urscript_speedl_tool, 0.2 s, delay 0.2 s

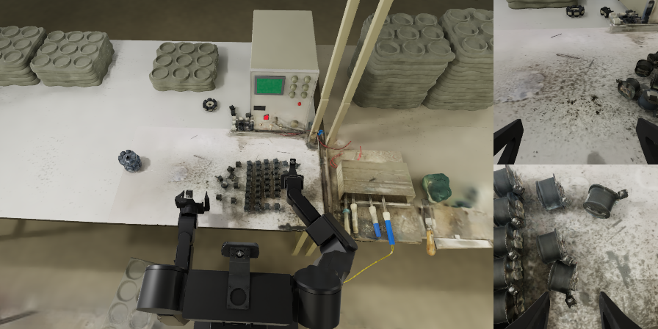R 191 1223 645, 7 84 54, 100 -4 -7, 41. L -248 1175 557, 3 32 95, 100 2 -4, 99. Camera 1268, -1 86 52, 100 1 0

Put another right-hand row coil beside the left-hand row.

speedl(in_tool([-0.001, -0.003, -0.002, -0.04, -0.01, 0.01]), a=5) # right
rq_move(146) # right
speedl(in_tool([0.000, 0.000, 0.000, 0.00, 0.00, 0.00]), a=5) # left
rq_move(3) # left
